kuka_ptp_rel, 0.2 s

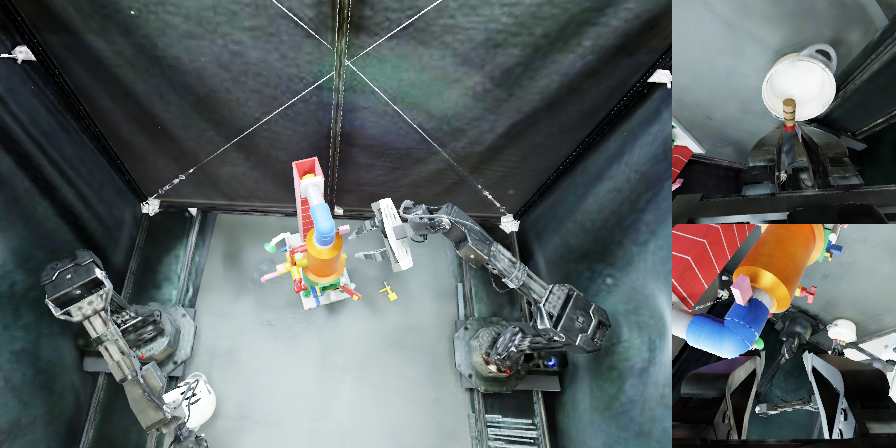R joints -34 -10 -6 25 67 116, 158 -59 388, 1 70 -72, -87 -35 -35, 32. L joints -54 -14 42 6 75 3, -139 332 108, 24 5 -97, -49 87 -8, 15. Camera -207 7 1226, 44 -2 -90, 4 -100 4

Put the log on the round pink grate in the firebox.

R: PTP_REL {A1 5.68, A2 -1.60, A3 1.16, A4 -7.61, A5 -2.37, A6 4.17}
R: GRIP(33.5)
L: PTP_REL {A1 -0.34, A2 -2.73, A3 -0.54, A4 4.73, A5 1.47, A6 -2.05}
L: GRIP(0.0)
